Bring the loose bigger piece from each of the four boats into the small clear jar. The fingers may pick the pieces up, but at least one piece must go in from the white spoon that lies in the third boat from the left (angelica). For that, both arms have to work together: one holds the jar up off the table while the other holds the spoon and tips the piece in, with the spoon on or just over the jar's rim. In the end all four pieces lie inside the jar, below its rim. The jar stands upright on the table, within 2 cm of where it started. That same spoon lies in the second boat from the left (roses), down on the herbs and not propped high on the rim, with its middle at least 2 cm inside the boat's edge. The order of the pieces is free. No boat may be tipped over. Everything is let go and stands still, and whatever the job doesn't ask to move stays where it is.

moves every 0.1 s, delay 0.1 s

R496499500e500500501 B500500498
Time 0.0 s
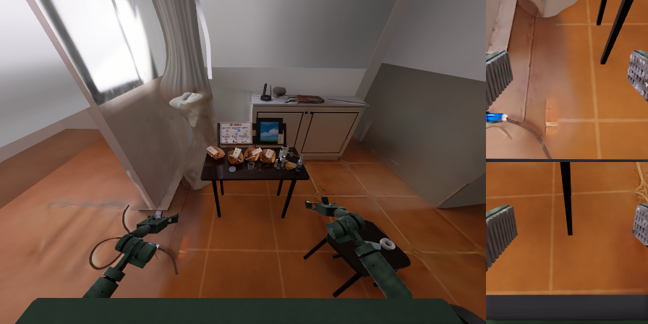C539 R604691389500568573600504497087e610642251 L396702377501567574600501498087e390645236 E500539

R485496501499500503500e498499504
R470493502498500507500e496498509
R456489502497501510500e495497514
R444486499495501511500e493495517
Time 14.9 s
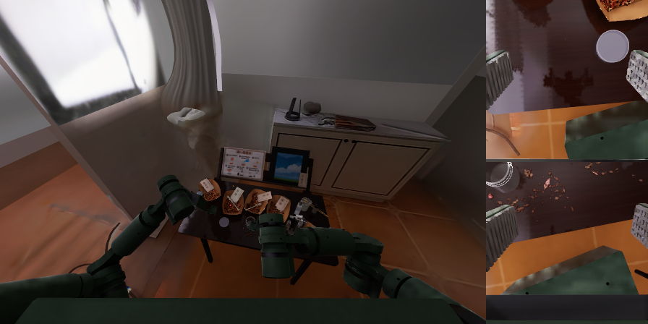C539 R530663328514593534593500464086e586611295 L457663357510593536596500472086e405627284 E500539

B518492505
B518491505
B518491505
B517491505
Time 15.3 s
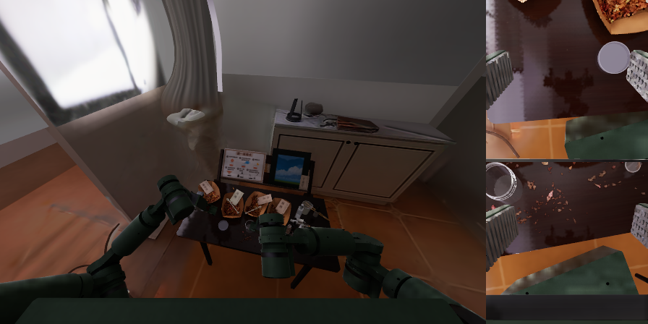C539 R529664330514593534593500463086e585613297 L456664359511593536596500471086e404628286 E500539

B517492505
B517492505
B518492505
B518492505
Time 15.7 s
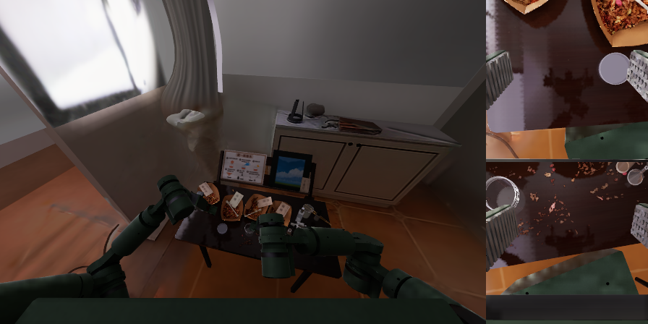C539 R530664328514593534593500463086e586612295 L457664357511593536596500471086e405628285 E500539

B518491505
B518491505
B518491505
B518492505
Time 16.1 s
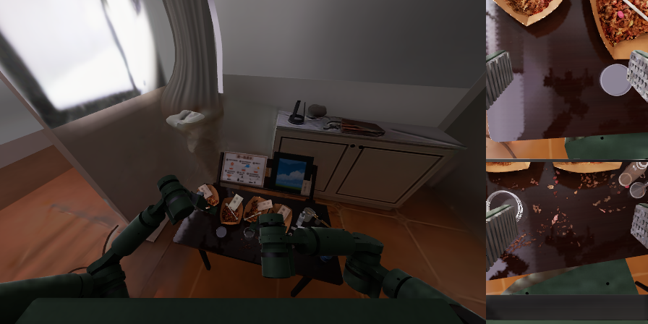C539 R530665330514593534593500462086e585614296 L457665360511593536595500470086e404629288 E500539

B517492505
B517492505
B517492504
B518492505
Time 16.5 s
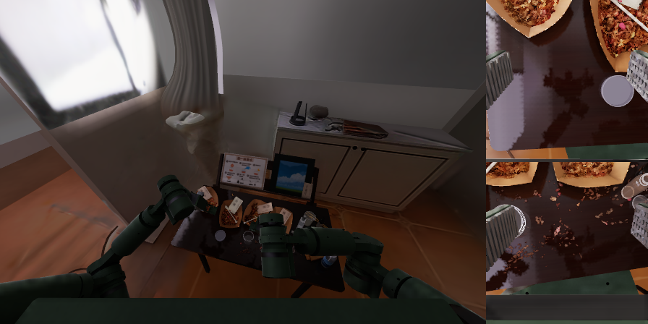C539 R530663334514593534593500463086e585611300 L457663362510593536596500472086e405627290 E500539

B518491505
B518491505
B518491505
B517492505
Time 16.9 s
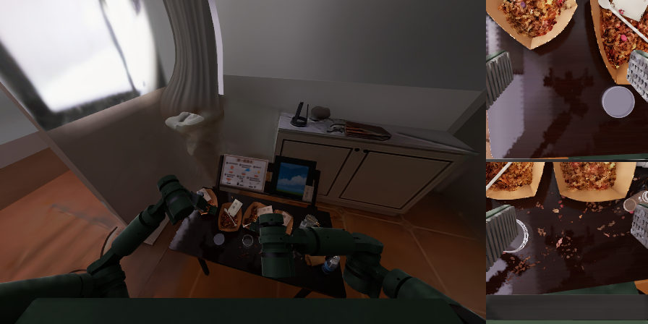C540 R531665329514593534593500464086e587614296 L458665357510593536596500472086e406629285 E500539

B517492505
B517492505
B518492505
B518491505
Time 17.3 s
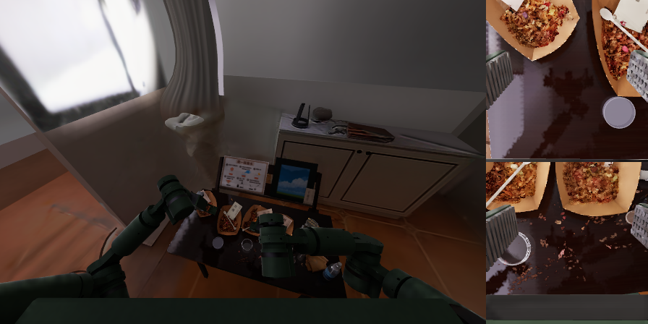C539 R528665330514593534593500463086e584613297 L456665359511593536596500471086e404629287 E500539

B518491505
B518491505
B518492505
B517492504
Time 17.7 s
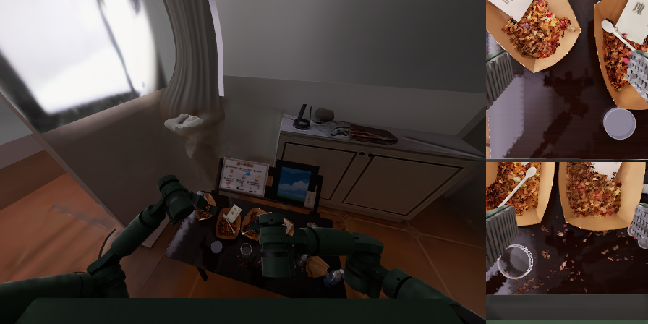C539 R529666330514593534593500463086e585614297 L457666360511593536596500471086e404630288 E500539

B517492504
B517492505
B518491505
B518491505
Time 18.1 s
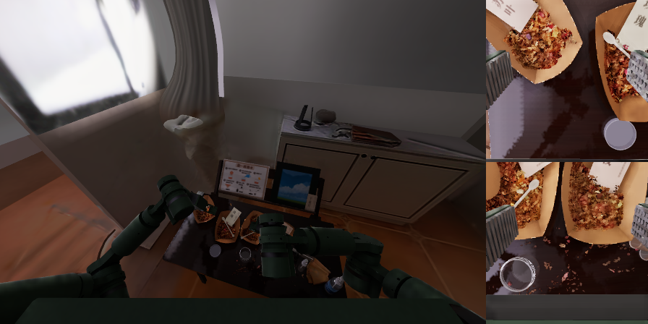C539 R526665330514593534593500463086e582613296 L454665359511593536596500471086e401629287 E500539

B518491505
B513493504
B508496502
hold
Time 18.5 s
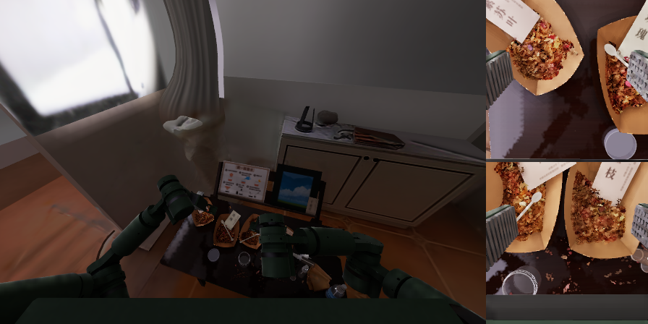C539 R530663330514593534593500463086e585611296 L457663359511593536596500471086e405627287 E500539

hold
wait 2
R501501500500503501460 L498502501499497500460
R502503499499505502460 L496505502497495500460
R505509498496510504460 L492512505492489500460
